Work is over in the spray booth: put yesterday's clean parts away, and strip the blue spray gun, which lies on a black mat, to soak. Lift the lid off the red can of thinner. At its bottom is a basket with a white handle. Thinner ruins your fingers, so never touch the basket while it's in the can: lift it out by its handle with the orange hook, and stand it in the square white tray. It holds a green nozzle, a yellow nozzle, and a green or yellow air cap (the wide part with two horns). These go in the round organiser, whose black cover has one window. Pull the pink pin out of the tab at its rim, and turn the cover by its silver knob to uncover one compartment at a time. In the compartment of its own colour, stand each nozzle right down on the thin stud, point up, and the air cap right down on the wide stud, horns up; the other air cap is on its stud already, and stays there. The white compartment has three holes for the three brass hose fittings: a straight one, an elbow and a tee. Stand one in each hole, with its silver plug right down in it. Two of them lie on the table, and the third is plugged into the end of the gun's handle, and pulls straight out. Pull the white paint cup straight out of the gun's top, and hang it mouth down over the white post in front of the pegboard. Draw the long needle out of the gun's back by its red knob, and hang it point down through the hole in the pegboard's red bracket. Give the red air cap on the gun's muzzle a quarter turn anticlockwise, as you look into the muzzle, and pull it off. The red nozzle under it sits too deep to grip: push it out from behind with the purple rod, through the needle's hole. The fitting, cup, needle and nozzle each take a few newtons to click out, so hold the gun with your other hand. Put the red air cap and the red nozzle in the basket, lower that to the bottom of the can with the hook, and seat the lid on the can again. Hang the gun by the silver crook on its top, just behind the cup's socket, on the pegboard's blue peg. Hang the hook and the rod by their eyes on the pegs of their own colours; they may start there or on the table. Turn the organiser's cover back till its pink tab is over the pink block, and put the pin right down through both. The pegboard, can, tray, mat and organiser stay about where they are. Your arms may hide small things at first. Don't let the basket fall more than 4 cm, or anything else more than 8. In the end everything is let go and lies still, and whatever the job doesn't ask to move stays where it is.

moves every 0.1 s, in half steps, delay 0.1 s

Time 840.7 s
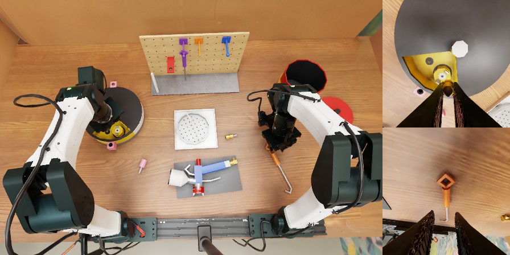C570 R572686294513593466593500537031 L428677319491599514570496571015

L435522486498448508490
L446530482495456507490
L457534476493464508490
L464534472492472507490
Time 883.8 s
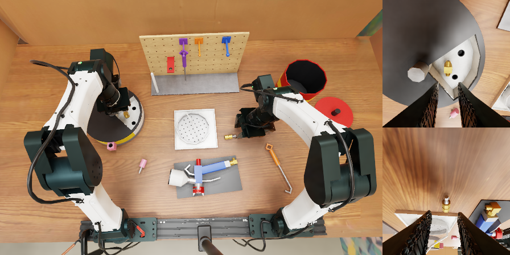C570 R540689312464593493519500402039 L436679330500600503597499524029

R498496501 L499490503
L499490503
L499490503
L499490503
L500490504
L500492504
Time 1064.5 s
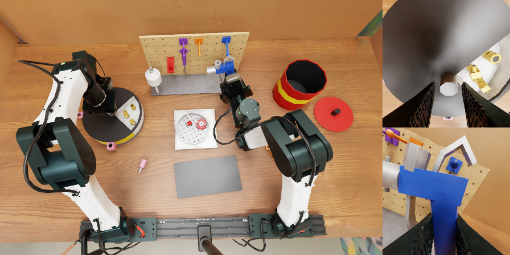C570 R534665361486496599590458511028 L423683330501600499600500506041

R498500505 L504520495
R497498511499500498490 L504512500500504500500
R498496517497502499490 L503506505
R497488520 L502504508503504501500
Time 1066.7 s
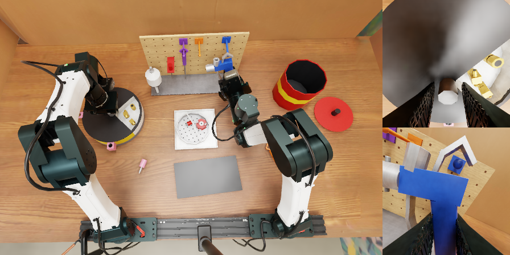C570 R533665364486499599590458512028 L424685331500600500600500504041

L501502497498498501460
L501502497498498501477
L501502497500500500477
L501502497500500500477
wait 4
L501502497500472500490
L501502497500446500490
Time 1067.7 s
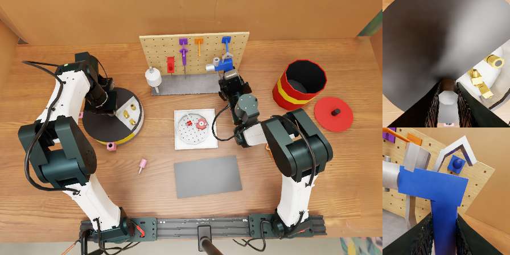C570 R533665364486499599590458512028 L424685331500600500600500505024

L501502497499416498490
L501502497499398498490
L502502499499386498490
R497498499503498501490 L501502497499380498490
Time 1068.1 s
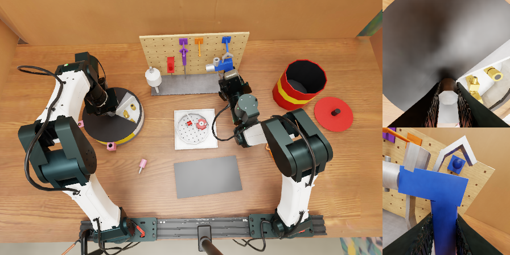C570 R533665364486499599590458512028 L424685331500600500591500541024

R498498505 L502502499499378498490
R500500512 L502502499501376497490
R498502517 L502502499501378497490
R496510518 L503502498501380497490
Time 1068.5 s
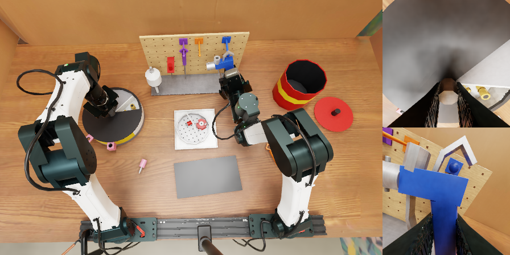C570 R533664365487497599590458511028 L424685331500600500554500584024

R493516513 L503502498501410497490
R494516515 L503502498501422497490
R495516516 L503502498499430498490
R494516515 L503502498499444498490
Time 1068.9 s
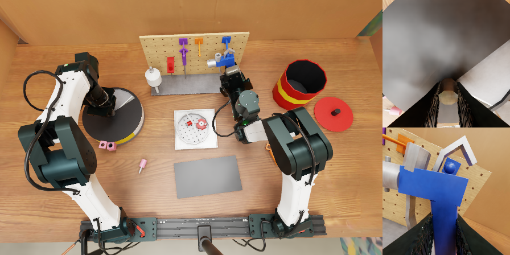C570 R534663367488497599590458510028 L424685331500600500511500599024

R491516509 L503502501499464498490
R489516504 L503502501499480498490
R489516504 L503502501499490498490
R489516504 L503502501499494498490
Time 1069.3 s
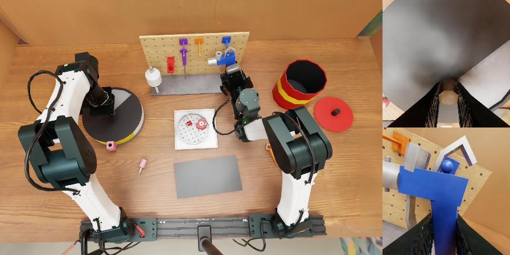C570 R535663368488497599590458509028 L424685331500600500493500600024

R489516504
R491516500
R494514497
R496512497
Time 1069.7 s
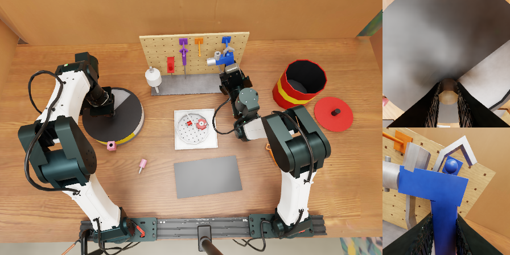C570 R534664369486497599590458511028 L424685331500600500491500600024

R499508498
R501506497
R501504497
hold
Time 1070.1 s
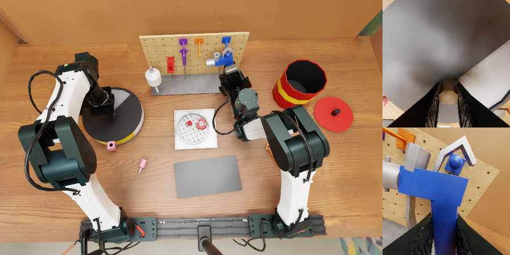C570 R533665369486497599590458512028 L424685331500600500491500600024

R501504497
R501504497
R501504497
R501504497
R501504497
R502504499
R502504499
R502504499 L501500502500500500527
R501504497 L501500502500500500527
R501504497 L501500502502500499521
R501504497 L497494499
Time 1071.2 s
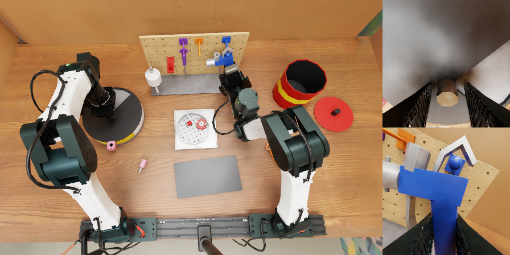C570 R533665369486497599590458512028 L424686331500600499491501600049

R501504497 L497494499
L498494497
L496494497
L496494497
L498494497
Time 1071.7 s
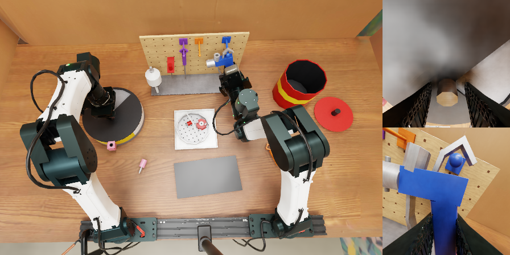C570 R533665368486497599590458512028 L424686331500600499491501600049

L501494497
L499472507508500502500
L497452515514500504500
L496426514514500504500
L493402513514500504500
L492382518516500505500
L490372524520500507500
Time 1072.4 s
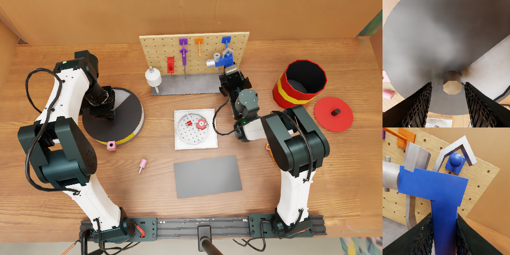C570 R533665368486497599590458512028 L425681329502600498491503600049

L500408504511514503500
L511446487504530500500
L518470479499542498500
L520476478499548498500
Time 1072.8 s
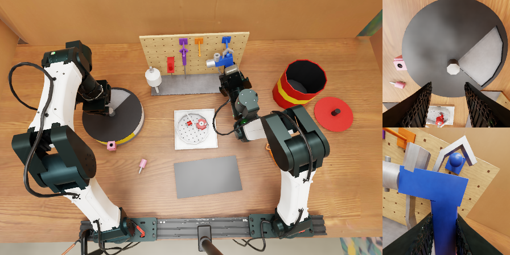C570 R533665368486498599590458512028 L426671328503600497497503600049

L524478473498552497500
L526480472498554497500
L525482470498556497500
L525484470498558497500
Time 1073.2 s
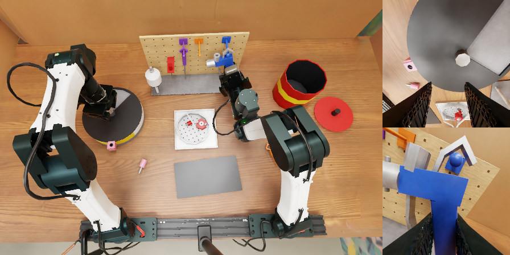C570 R533665368486497599590458512028 L430672323506599491520507598049

L526484469499558494500
L525486470499558494500
L525488470499558494500
L524490468497560495500
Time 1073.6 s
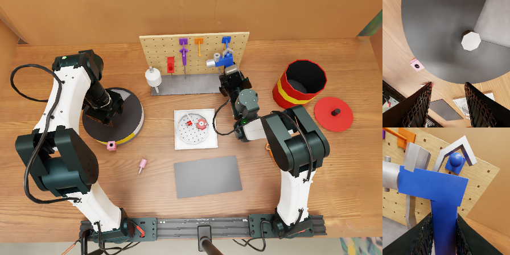C570 R533665368486497599590458512028 L434673318508598484545510588049

L524490468498560497496
L522492469498560497500
L522492469498558497500
L520494470497558495500
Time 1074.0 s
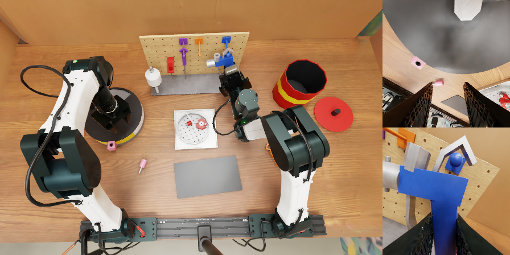C570 R533665368486497599590458512028 L439675312508597477568511572046

L518496471498558497500
L518498474500560496500
L518498474500560496500
L514500476501560497500
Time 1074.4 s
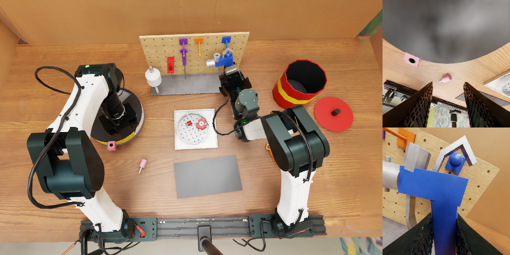C570 R533665368486497599590458512028 L444677306507595470586510551046

L514502476501560497500
L512504477499560498500
L512506477499560498500
L513508479501560497500
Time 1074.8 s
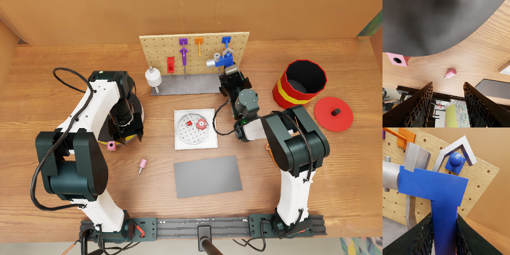C570 R533665368486497599590458512028 L448680300503593463596507525046

R501500513497502499490 L512508480501558497500
R500500525 L511506482501556497500
R497500531 L509508483502554499495
R497490536 L507508487503550498495
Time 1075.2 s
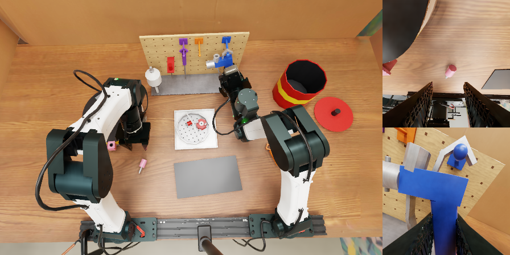C570 R533667369486500599590457513028 L452684295497591459600503499045

R500494532 L504504491503542498500
R501498527 L499502498503532501500
R501500522 L497500502504526503500
R500500521 L497504502504522503500
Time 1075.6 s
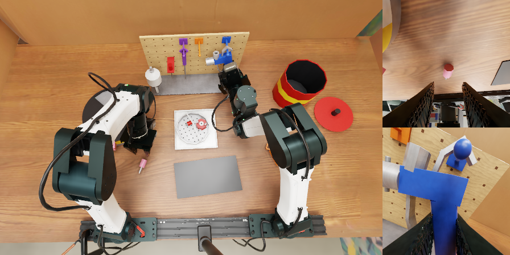C570 R533667372486499599590458512028 L454687292493590458598499482042

R499502519 L496506500502520503500
R498504517 L496508500502518503500
R498506517 L496508500500518504500
R499506514 L495506503500516504500
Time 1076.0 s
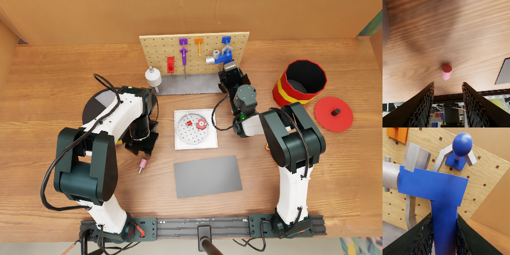C570 R533667373486499599590458512028 L455688291491590458597498475042

R499506514 L494504506500512504500
R498506513 L492504507500510504500
R498506513 L492504507501508506500
R498506513 L492504507501508506500
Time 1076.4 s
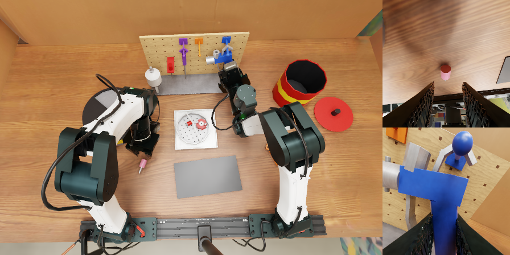C570 R533667373487498599590458512028 L456689291490590457596497473042

R498506513 L492504507501508506500
R499506510 L492504507502506503500
R498506505 L494504506
R499506503 L497500504
